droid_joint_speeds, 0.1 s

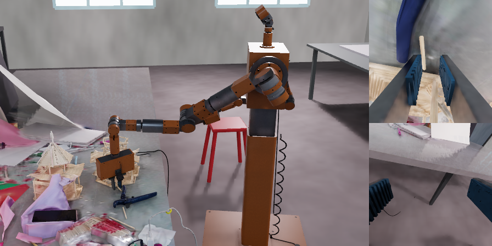R joints 68 -69 -85 -118 14 29 -9, 378 -386 80, 92 2 -38, 14 -95 28, 88. L joints -144 -102 60 -45 20 92 -118, 645 369 22, 6 -17 -98, 78 63 -6, 20. Torso joints 131. Base. Camera 159 1979 920, 11 -93 -34, -99 -11 0

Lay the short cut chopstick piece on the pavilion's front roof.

[0.00, 0.00, 0.00, 0.00, 0.00, 0.00, 0.00, 0.00, 0.03, -0.03, 0.00, -0.07, 0.02, 0.03, 0.01, 0.78, 0.000, 0.000, 0.000, 0.00]
